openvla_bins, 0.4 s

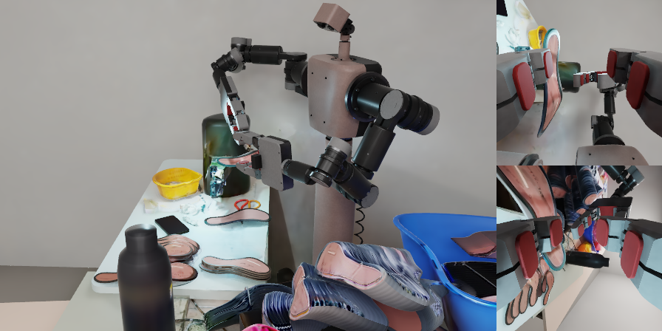R -17 -107 1781, 27 67 -69, -1 -71 -70, 49. L -26 -50 1677, -52 -20 83, -6 -96 -27, 83. Camera 889, 0 -94 -34

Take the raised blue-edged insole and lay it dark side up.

118 99 104 83 131 112 116 123 94 139 176 112 122 205
